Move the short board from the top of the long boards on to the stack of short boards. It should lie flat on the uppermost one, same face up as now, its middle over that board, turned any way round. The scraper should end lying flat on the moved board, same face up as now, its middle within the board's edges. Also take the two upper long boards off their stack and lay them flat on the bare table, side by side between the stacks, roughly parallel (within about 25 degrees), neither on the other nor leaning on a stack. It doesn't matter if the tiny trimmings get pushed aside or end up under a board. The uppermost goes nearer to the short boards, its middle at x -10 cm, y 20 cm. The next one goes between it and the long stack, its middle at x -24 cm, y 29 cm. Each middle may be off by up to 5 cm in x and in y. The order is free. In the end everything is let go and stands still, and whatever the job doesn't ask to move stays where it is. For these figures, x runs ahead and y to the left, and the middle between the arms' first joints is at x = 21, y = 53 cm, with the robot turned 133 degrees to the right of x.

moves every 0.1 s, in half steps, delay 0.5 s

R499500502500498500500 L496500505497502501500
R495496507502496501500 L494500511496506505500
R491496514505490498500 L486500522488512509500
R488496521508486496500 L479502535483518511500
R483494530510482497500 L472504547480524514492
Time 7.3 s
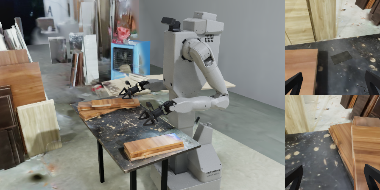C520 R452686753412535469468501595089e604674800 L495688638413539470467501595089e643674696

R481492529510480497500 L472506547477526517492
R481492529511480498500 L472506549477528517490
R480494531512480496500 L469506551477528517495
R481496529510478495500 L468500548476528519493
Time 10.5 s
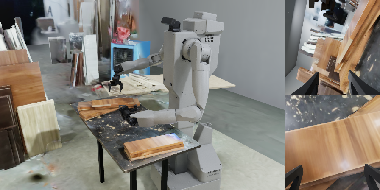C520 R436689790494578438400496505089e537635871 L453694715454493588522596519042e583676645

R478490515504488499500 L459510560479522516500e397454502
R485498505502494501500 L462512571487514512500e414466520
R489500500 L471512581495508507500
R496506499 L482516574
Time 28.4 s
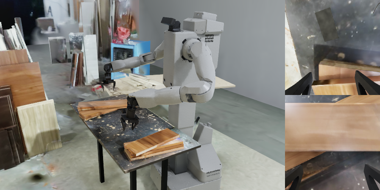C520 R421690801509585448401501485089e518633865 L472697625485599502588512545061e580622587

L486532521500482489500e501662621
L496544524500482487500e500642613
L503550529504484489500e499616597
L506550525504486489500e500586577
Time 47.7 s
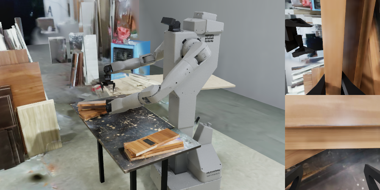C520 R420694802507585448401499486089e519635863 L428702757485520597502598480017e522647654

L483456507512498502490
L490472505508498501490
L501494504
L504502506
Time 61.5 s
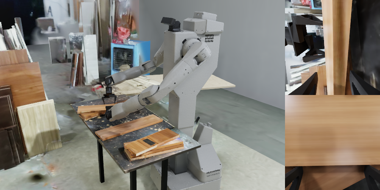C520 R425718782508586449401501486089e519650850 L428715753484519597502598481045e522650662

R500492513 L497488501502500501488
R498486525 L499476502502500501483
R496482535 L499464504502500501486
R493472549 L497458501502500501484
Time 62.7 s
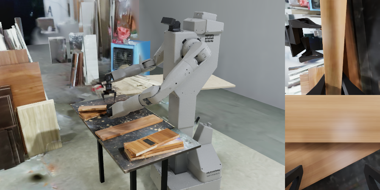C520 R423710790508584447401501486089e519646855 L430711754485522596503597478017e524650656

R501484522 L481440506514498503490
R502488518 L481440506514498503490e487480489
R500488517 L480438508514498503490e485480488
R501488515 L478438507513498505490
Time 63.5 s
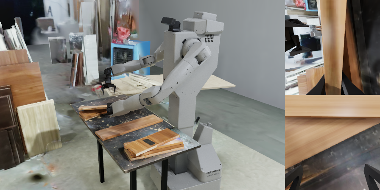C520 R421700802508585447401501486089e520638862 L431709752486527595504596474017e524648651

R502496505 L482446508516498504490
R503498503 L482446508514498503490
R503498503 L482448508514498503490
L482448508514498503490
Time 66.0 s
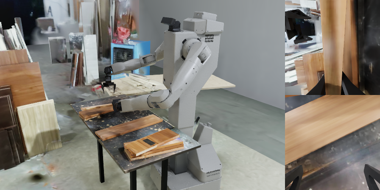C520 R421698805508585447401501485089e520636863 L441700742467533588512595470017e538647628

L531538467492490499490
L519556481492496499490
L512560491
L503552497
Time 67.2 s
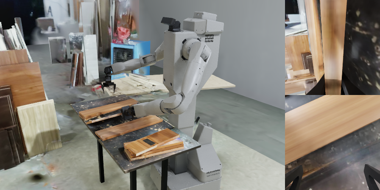C520 R421698805508585447401501486089e520636863 L455713727450545574525590463023e556650617

L516534478474502489506e501504503
L525526466483502494500
L533526456485502495500
L531506456489502496500
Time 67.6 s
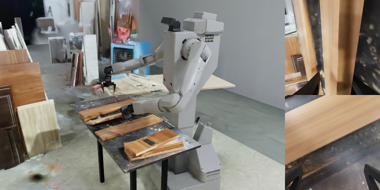C520 R421698805508585447401501486089e520636863 L455716728455558568533581452042e553650618

L528498453489502496500
L520474462490502499500
L515466463488500498500
L520468462487500495500
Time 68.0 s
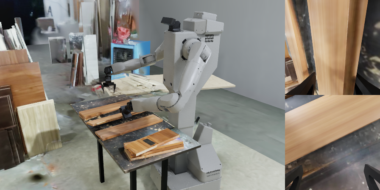C520 R421698805508585447401501486089e520636863 L456717727458566562537575445051e552649618

L520470461487500495500
L518478462487500495500e519488477
L517484466487498495500e519492483
L517502470487498495500
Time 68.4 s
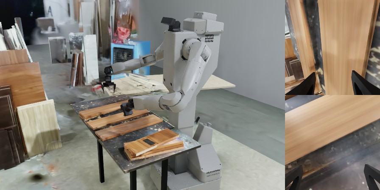C520 R421698805508585447401501486089e520636863 L459708724458565564535576446051e554646613

L523522472486500493500
L518536473486500493500
L514540473487500493500
L514540473487500495500
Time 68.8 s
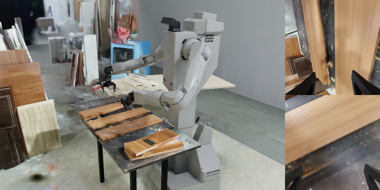C520 R421698805508585447401501486089e520636863 L459694722458564564535577446051e555641609

L514542473487500495500
L512542472487498495500
L514542473486498493500
L511530481491500495500
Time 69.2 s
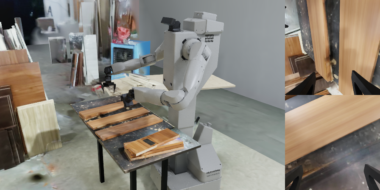C520 R421698805508585447401501486089e520636863 L460690722458565564535576446051e556641608

L504518489
L503510492
L503506497
hold
hold
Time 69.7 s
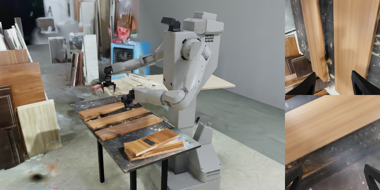C520 R421698805508585447401501486089e520636863 L461692720459568561536574443051e556640607

hold
hold
hold
hold
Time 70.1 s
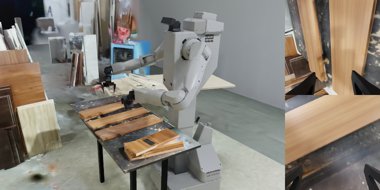C520 R421698805508585447401501486089e520636863 L461694718459569560537573442051e557640607

hold
hold
hold
hold
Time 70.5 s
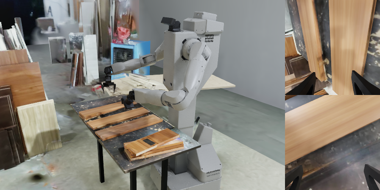C520 R421698805508585447401501486089e520636863 L461694718459569560537573442051e557640607

hold
hold
hold
hold
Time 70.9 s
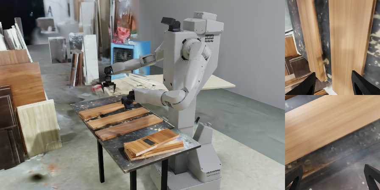C520 R421698805508585447401501486089e520636863 L461694718459569560537573442051e557640607

done
